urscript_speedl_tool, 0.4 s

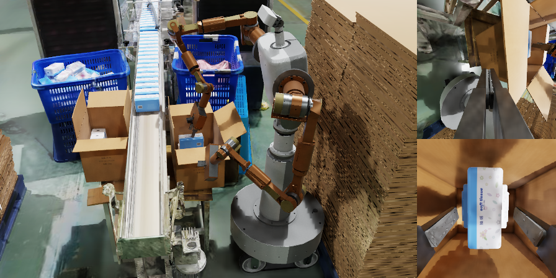R -93 1206 1838, -35 94 -6, -18 -1 98, 69. L -12 1178 1483, -23 74 63, 3 -64 77, 0. Camera 1490, 0 56 83, 100 0 0

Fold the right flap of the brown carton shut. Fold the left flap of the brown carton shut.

speedl(in_tool([0.020, 0.124, -0.139, 0.08, -1.19, -0.08]), a=5) # right
rq_move(56) # right
speedl(in_tool([0.000, 0.000, 0.000, 0.00, 0.00, 0.00]), a=5) # left
rq_move(255) # left
